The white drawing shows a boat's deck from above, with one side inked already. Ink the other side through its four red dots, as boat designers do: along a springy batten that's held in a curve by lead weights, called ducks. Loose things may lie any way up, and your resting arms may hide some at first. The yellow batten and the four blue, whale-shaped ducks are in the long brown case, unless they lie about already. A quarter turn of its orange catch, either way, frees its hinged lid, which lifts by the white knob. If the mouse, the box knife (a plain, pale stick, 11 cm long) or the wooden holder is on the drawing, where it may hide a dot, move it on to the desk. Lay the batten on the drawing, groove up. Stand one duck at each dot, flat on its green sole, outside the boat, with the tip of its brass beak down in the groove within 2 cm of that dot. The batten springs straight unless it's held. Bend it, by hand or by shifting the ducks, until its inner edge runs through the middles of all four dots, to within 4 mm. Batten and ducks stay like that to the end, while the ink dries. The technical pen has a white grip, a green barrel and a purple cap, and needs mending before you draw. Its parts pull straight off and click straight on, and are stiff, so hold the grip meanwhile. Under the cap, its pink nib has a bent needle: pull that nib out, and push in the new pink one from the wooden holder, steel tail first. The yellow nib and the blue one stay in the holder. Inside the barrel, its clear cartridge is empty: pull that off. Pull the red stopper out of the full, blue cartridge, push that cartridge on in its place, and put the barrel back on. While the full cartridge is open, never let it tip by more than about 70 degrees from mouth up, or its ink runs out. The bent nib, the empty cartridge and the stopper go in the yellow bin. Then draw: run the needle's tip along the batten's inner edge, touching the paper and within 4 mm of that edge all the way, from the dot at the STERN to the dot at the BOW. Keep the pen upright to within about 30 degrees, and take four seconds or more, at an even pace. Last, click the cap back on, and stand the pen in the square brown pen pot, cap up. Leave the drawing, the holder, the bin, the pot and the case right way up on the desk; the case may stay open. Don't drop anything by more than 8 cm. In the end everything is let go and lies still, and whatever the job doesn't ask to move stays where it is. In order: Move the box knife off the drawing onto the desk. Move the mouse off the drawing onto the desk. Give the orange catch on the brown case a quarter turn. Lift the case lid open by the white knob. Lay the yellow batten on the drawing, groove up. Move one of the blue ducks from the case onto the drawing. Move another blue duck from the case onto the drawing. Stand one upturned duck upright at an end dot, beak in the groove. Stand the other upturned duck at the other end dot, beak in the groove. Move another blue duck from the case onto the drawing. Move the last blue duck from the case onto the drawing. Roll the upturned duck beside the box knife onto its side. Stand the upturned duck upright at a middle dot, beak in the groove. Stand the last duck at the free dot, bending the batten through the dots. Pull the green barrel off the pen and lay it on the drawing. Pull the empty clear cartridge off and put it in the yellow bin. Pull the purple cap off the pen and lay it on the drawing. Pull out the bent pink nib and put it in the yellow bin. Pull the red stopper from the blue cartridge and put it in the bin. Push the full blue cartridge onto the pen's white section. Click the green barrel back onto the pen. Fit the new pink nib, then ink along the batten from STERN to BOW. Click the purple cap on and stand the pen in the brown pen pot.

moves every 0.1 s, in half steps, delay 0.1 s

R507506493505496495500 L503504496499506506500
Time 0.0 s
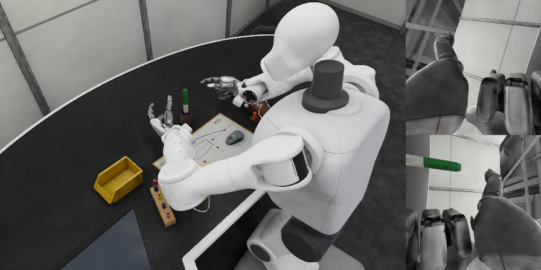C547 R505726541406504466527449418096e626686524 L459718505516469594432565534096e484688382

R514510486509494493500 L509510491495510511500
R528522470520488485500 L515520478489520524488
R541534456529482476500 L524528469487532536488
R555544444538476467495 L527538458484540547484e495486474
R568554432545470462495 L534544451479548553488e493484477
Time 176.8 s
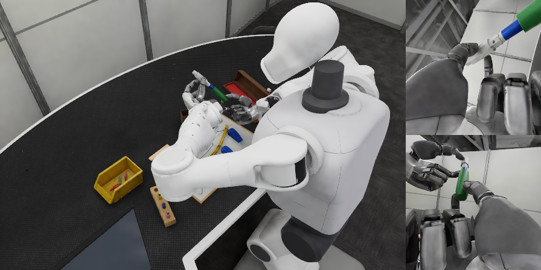C547 R522717509433427491565436541019e636686523 L498693512540473588443567547017e480677383

R484484500
R488488502
R488490502
R490492499508506499490
R492492499514514498490
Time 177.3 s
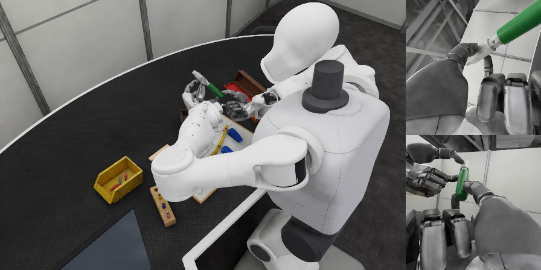C547 R518713510432427491565435539019e634685524 L498693512540473588443567547017e480677382

R492490501494494501490
R492490501473474506490
R492492501494494503490
R492492501520518497490
R494492501506506499490
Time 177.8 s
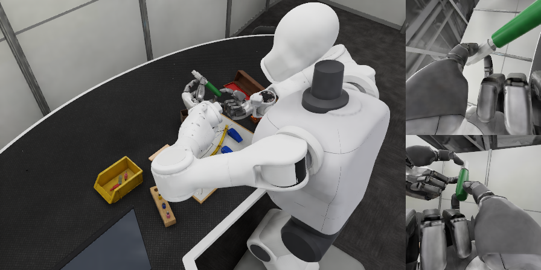C547 R516711510433427491565436541019e633684524 L497693512539473588442567546017e480677382

R496496501486488502490
R498496500494494503490
R498496500506506501490
R498498500504504499490
hold
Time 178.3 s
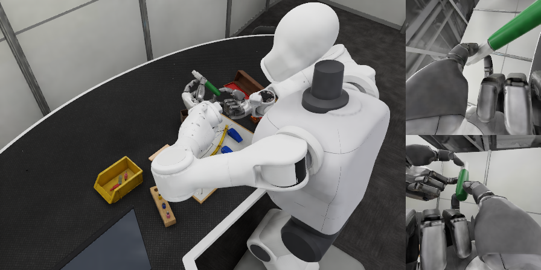C547 R515710510433426491565436541019e632684524 L497693512539473588442567546017e480677382

hold
hold
R500498500504504499490
R498496500506506499490
R498496500500500500490
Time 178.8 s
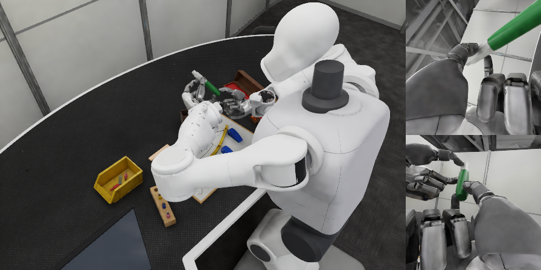C547 R515710510432427491565435539019e632684524 L497693512539473588442567546017e480677382

R498496500496496503490
hold
hold
hold
hold
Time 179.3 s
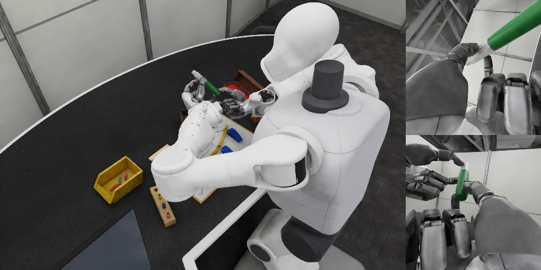C547 R515710510433427491565435540019e632684524 L497693512539473588442567546017e480677382

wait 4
L502500500500502500528
L502500500500502500528
L502502500500500500520
hold
hold
hold
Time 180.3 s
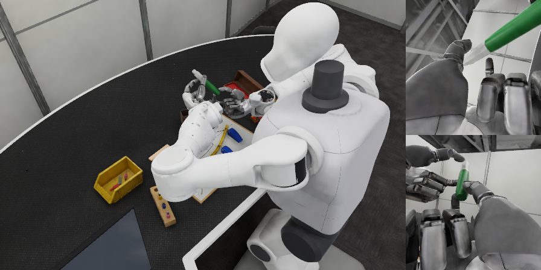C547 R515709510433426491565436541018e632684524 L498693512540473588443567547039e480677382

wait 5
L495502491
L489506479
L483512460498500502500
L479514446
R500500500506494501490 L481512448494510517500
R500500502512490502490 L488510453490520534500
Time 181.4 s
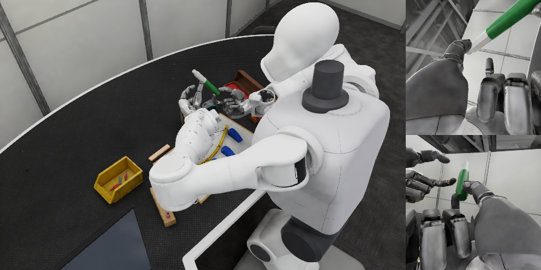C547 R515709510433426490565436541018e632684524 L494696503542476587441566547039e480675373

R502500500527482508490 L488506457489522538500
R504500499542472513490 L491506461487522538500
R504500499554464515490 L493510465489520538500
R502500502563460518490 L494516469489520536500
R502500502565458520490 L494522473487520536500
